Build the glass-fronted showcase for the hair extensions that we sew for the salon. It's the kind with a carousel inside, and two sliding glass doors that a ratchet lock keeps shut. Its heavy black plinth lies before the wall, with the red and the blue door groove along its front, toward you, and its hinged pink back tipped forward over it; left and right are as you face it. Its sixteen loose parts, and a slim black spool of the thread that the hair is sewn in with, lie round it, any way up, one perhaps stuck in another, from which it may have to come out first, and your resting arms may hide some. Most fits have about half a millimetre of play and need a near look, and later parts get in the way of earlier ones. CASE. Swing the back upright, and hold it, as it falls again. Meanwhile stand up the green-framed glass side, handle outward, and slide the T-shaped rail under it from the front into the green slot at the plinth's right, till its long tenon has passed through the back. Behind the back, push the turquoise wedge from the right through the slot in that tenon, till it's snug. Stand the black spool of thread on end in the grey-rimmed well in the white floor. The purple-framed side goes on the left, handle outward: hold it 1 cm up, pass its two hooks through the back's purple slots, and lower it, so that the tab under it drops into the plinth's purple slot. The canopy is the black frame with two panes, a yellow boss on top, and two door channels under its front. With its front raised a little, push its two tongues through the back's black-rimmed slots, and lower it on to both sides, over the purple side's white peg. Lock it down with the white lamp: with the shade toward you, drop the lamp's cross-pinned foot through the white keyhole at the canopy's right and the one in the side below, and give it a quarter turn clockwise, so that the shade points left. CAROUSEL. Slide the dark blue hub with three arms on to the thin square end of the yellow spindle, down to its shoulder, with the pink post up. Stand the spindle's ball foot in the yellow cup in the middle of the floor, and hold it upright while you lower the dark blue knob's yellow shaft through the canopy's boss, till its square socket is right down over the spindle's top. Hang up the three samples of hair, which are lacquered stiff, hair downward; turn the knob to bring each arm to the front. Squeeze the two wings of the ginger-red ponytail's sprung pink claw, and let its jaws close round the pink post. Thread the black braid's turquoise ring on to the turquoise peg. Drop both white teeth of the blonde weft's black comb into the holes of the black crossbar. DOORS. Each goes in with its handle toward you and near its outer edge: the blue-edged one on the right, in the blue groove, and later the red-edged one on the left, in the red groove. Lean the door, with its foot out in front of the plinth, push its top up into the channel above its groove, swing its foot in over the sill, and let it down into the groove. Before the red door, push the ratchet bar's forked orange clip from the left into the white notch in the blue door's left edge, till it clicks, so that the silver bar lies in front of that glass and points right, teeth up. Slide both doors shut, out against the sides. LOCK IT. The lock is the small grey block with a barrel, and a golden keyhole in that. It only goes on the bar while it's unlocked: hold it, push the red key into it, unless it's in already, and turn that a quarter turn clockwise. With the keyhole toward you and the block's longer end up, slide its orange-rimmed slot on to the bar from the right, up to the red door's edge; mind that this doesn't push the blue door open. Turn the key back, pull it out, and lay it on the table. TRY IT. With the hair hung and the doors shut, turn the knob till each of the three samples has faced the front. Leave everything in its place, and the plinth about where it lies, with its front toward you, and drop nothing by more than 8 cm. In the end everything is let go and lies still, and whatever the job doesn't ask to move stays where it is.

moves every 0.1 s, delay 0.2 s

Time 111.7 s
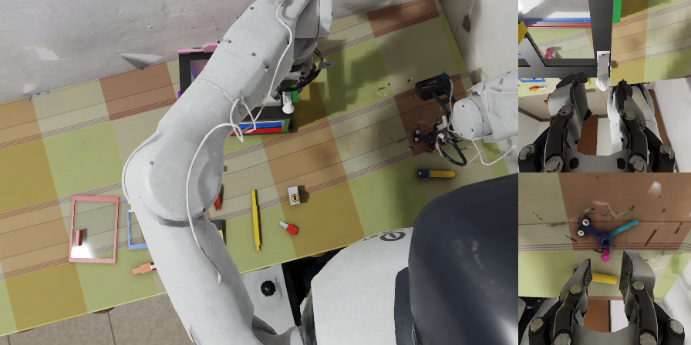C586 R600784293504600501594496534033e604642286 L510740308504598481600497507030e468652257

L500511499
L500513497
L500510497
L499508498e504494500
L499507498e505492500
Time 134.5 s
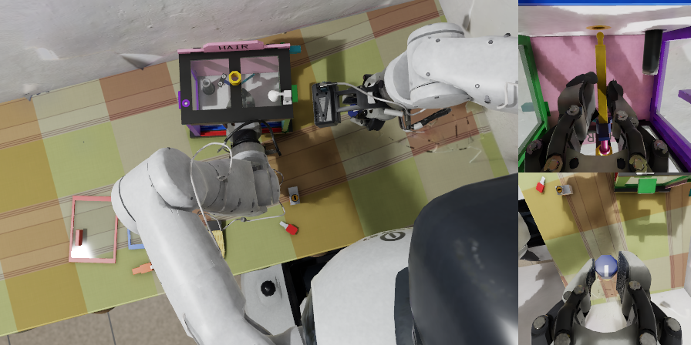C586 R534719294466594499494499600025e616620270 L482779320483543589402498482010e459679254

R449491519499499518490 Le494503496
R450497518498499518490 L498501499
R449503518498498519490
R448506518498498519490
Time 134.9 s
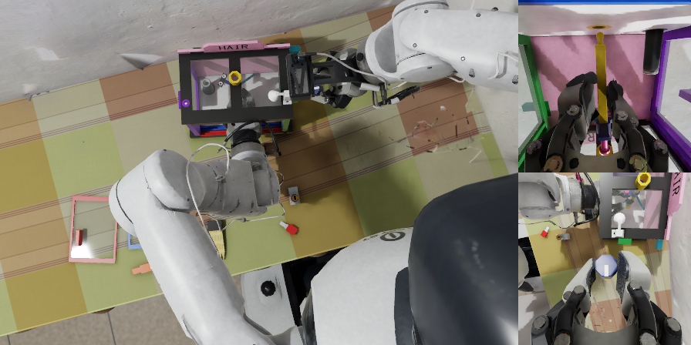C586 R513713303442581497492498600025e612627276 L482779320483542589402498482010e458680254

R447508518497498519490
R447508518497498519490
R453511517498498517490
R457512515498499515490
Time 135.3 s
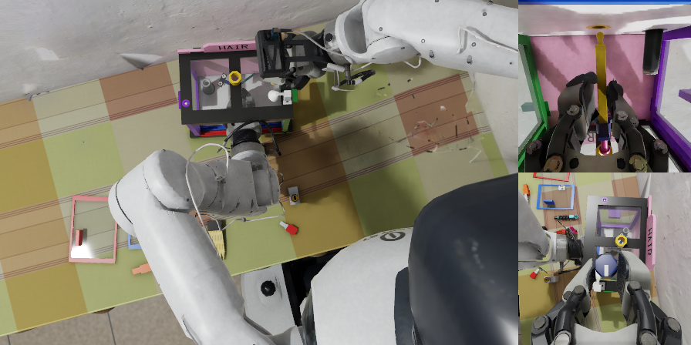C586 R492715312421561494490497599025e604641285 L482779320483542589402498482010e457680254

R475518508498500508490
R491523501
R498514500 Le496503497
R500505501 Le496503497
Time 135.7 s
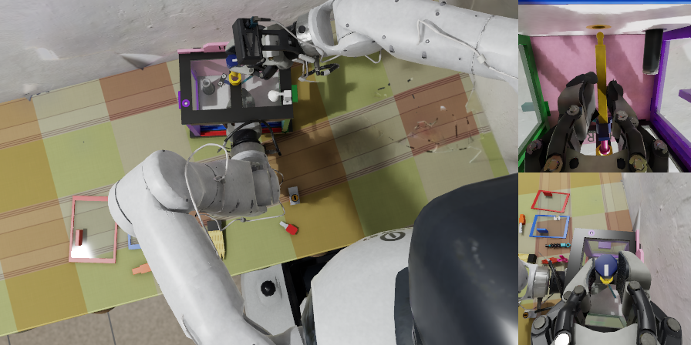C586 R481722316414550492489497599025e597653289 L482779320483542589402498482010e457680253

R500499501
hold
hold
R500501500 L501501500
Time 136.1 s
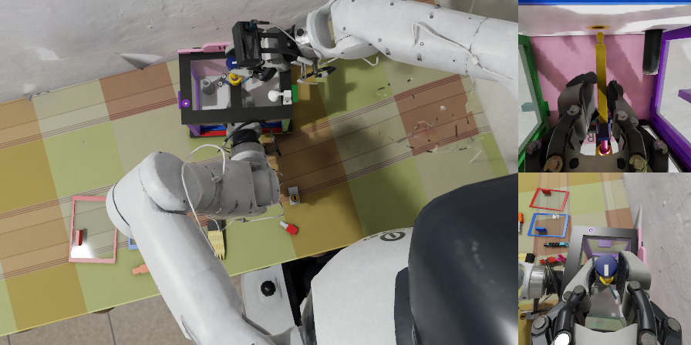C586 R481723316414550492489497599025e596655290 L482779319483543589402498482010e456680253

R500503500498499500490 L501503500
R500504500 L501503500
R499504500 L501503501
R499504499 L501503501
R500504500 L501503501
R500504501 L501502500
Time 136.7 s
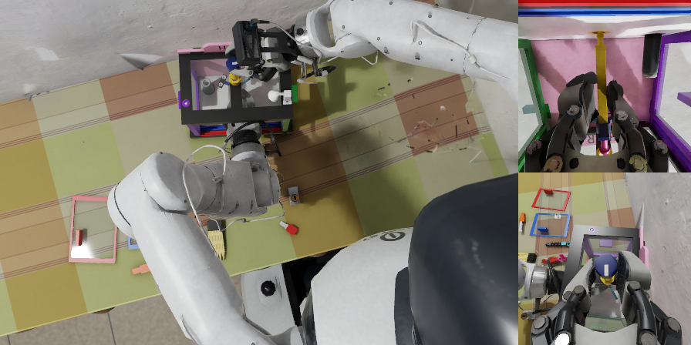C586 R481724316414550490488499599025e595657290 L482780319483543589402498482010e457681253

R500505501
R500506500
R500506500
R500504500
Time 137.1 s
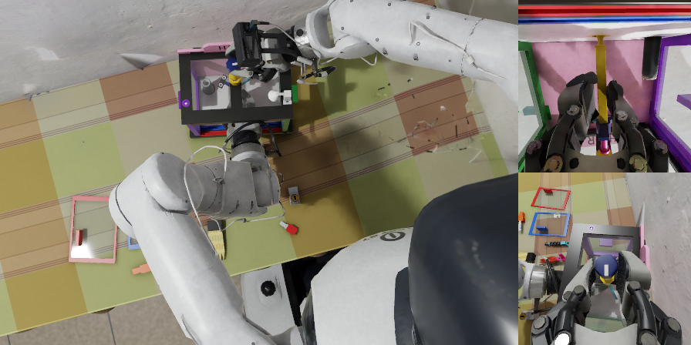C586 R481726316414550491488499599025e595657290 L482781319483543589402498482010e457682253

Le496502497
Le496502497
L498501500
hold
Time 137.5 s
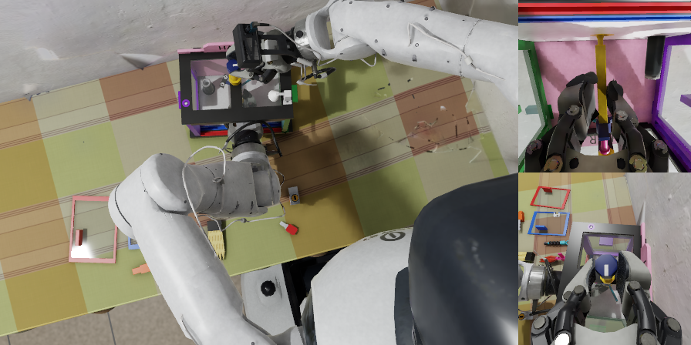C586 R481727316414550491488499599025e595658290 L483781319483542589402498482010e456682253

hold
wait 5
R500504500 L499500500499499500491
R500507500
R500509500
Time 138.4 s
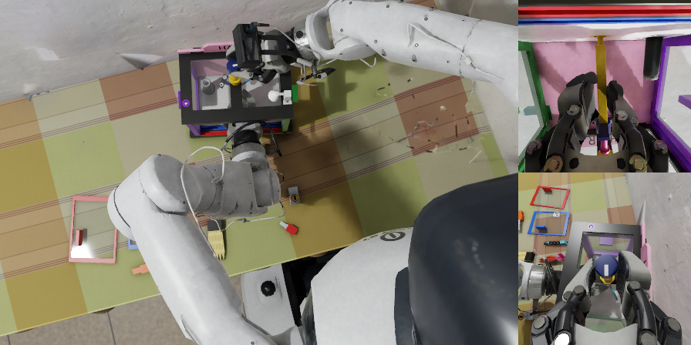C586 R481727316414550491488499599025e595659290 L483781320482543589402498482010e456683252

R500509500
R500509500
R500509500
R500508500
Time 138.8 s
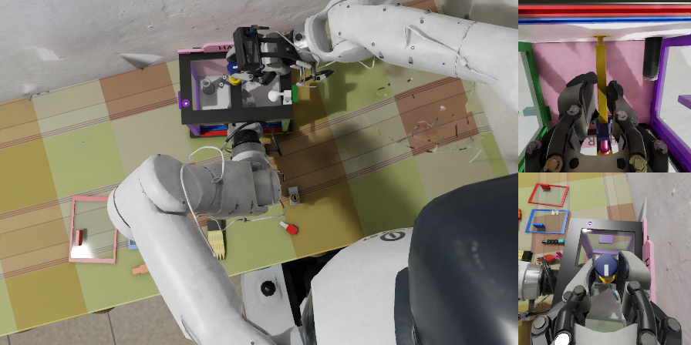C586 R481731316414550491488499599025e594661291 L483781320482543588402498481010e456683252

R501507500
R500506500
R500506500
R500506500
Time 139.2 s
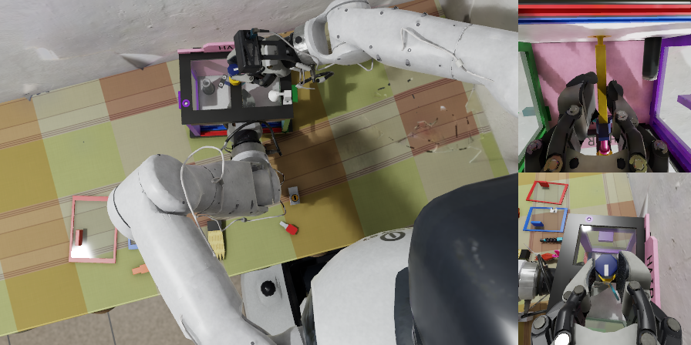C586 R481734316414550491489499599025e593662291 L483781320482543588402498481010e456682252

R500505500
R500503500 Le496503497
Le496503497
hold
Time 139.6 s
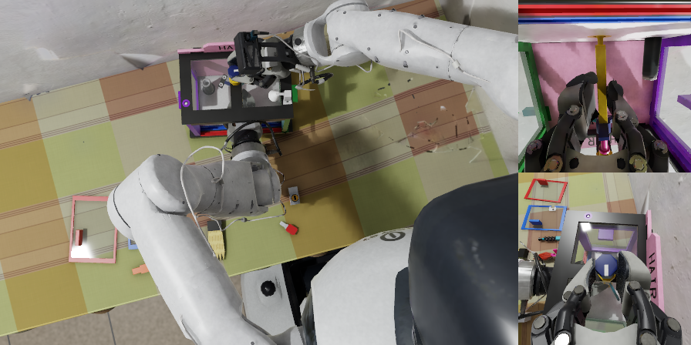C586 R481736316414550491489499599025e593664291 L482781320482543588402498481010e456683252

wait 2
R500501500 L502500500
hold
R500502500
R500503500
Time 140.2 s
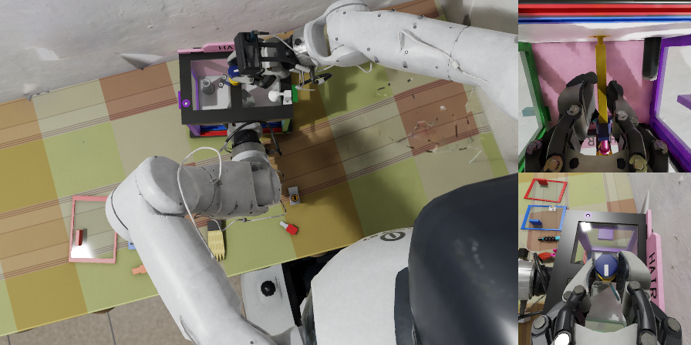C586 R481736316414550491489499599025e593664291 L483781320482543588402498481010e455683252

R501504500
R501503500
R500504500
R500506500
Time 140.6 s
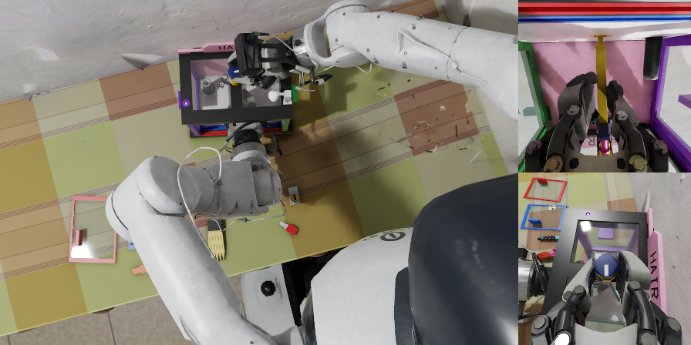C586 R481737316414550491489499599025e593665291 L483781320482543588402498481010e455683252

R500505500
R501503500
R501503500
hold
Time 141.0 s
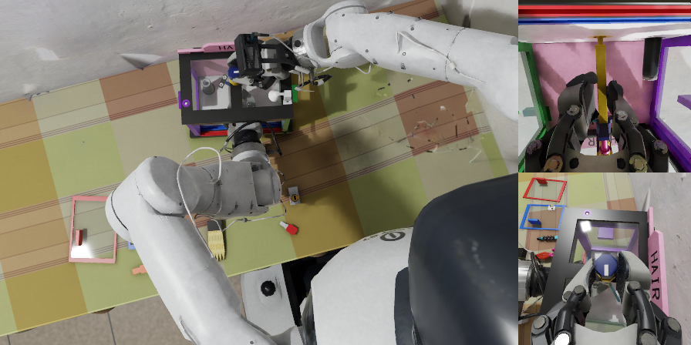C586 R481738316414550491489499599025e592665291 L483781320482543588402498481010e455683252

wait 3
L500500500500500500515
L500500500500500500515
L500500500500500500511
hold
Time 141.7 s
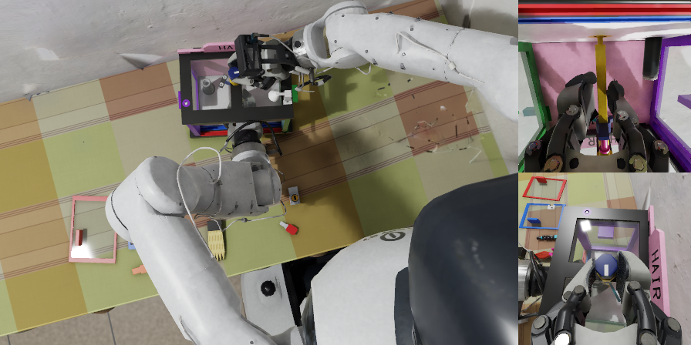C586 R481739316414550491489499599025e592666291 L483781320482543588402498481021e455683252

hold
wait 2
R500502500 L501500487
R500503500 L502500474
R500504500 L501502464497499499500
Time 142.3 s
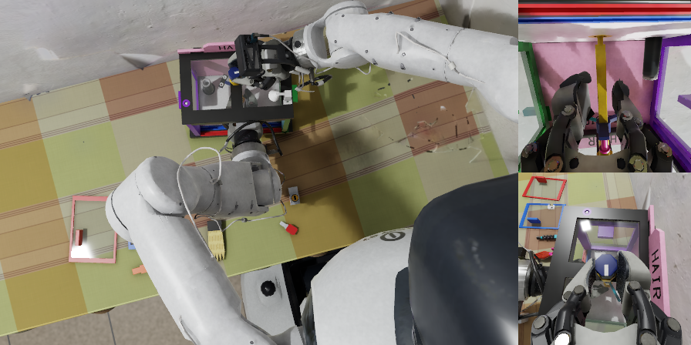C586 R481739316414550491489499599025e592666291 L484780318482542589402498482023e454683251

R500504500 L500501462495499499500
R500502500 L500498459489500498500
L499495457484500497500e478476487
R500500501500507500490 L490504467479499495516e482467490
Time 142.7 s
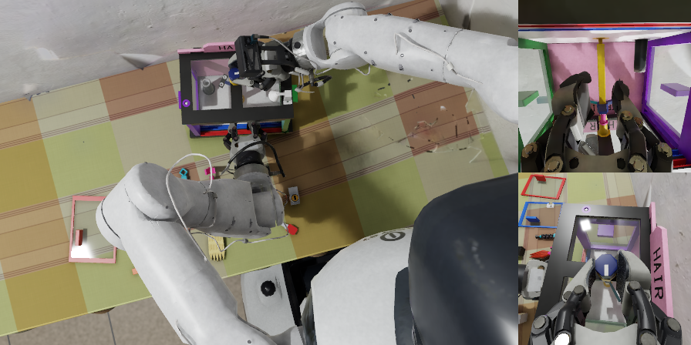C586 R481740316414550491489499599025e592666291 L484780303483550585402498482023e450680248

R500500501500513500490 L482516476475498494516
R501498500500514500490 L475515484474498495509
R501498501500514500490 L473513484473498495500
R500498500500514500490 L472503482474498496500
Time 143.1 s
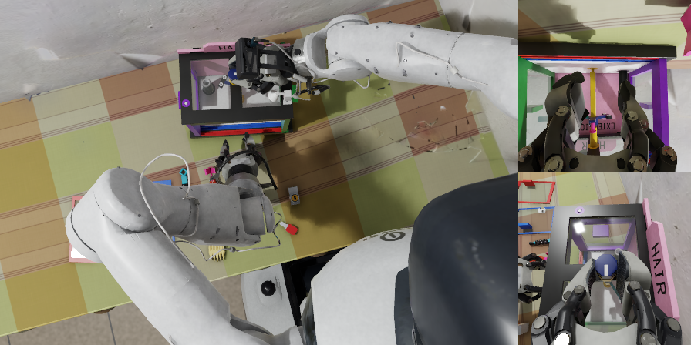C586 R481741316414550504504499600025e594664291 L479787288487579560402499481038e445667246

R500498500500515500490 L473496479474499496500
R500498500500508500490 L474486475474500495500
L474478472474500495500
L483484486486499498500
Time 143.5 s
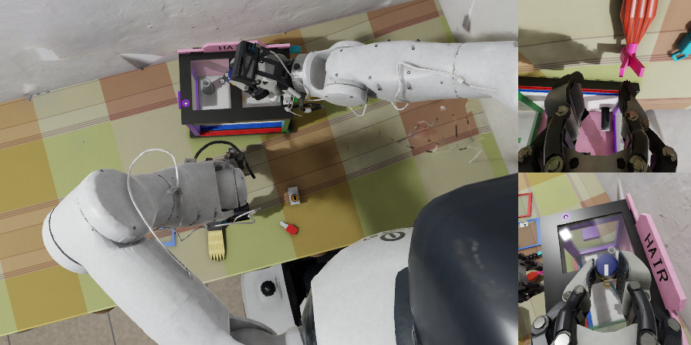C586 R481741317416550520522498598025e596662291 L470788275494598521402498482038e445652244

L491494502
hold
hold
hold
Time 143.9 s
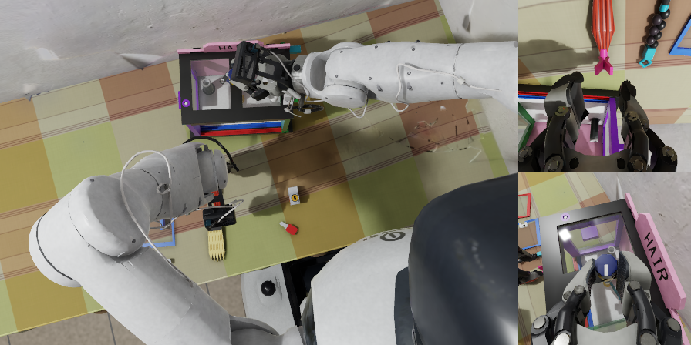C586 R481741317416550519522498598025e596662291 L466784272495599509402497481038e446646242

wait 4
L500509500
L500516500
L500516500
L501512501
L501510501
L501509501
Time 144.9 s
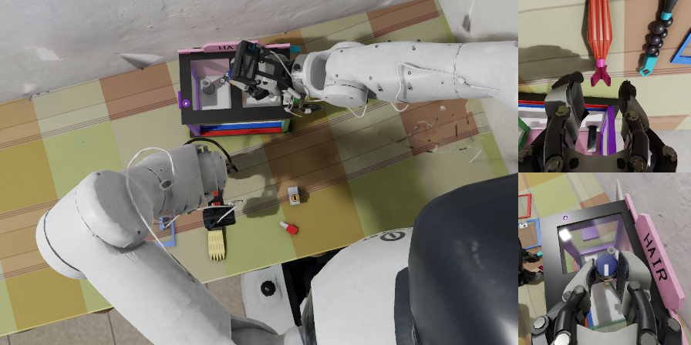C586 R481740317416550519522499598025e596662291 L465790271495600509402497481038e446650244

L501507501
L501506502
L501505502
L501505502
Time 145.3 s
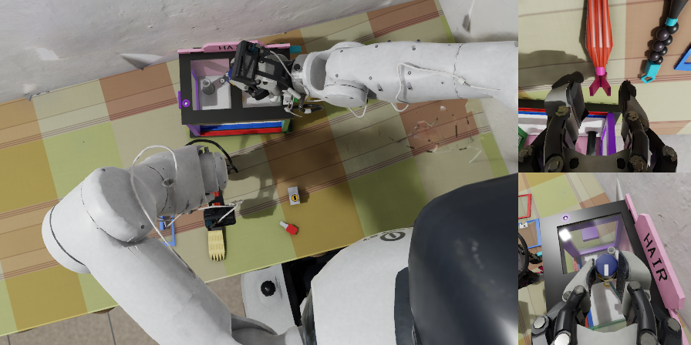C586 R481740317416550519522499598025e596662291 L466793271495600508402497481038e446653245

L501506502
L501504501
L501501501501500499462
L501500502501500499462
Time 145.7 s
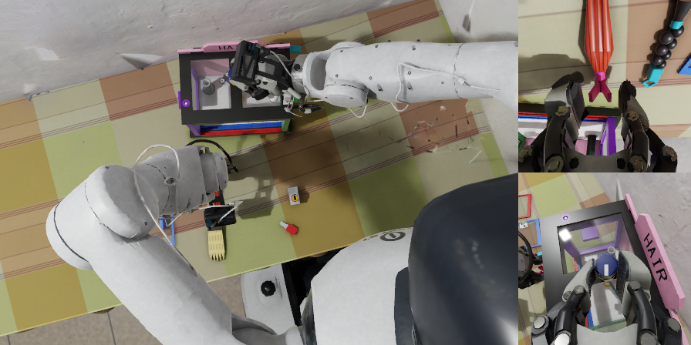C586 R481740317416550519522499598025e596662291 L466795271495600508402497481038e447654245

L500500501500500500476
L500500501500500500490
L500500501500500500490
L501500500500500500490
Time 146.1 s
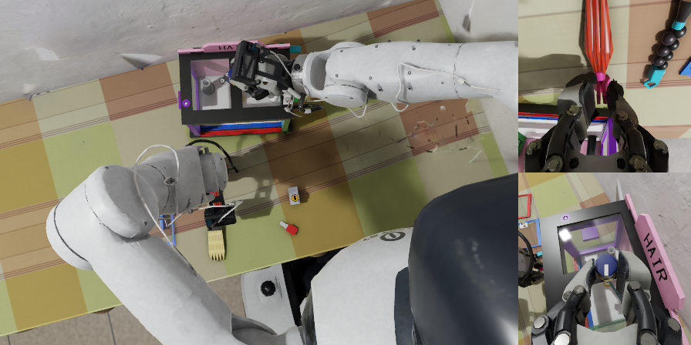C586 R481740317416550519522499598025e596662291 L466795271496600509402497481011e446653245

L500500500
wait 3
L500486500
L500472500
L501469505507502500490
L503472507513503501490
L506479506519504501490
